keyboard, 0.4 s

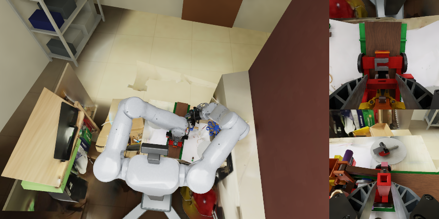R 165 1221 590, -69 71 13, 19 0 98, 20. L 105 1243 443, 2 100 2, -98 1 19, 45. Camera 1355, 2 88 48, 100 -2 0

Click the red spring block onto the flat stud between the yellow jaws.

R> x7 L> x45
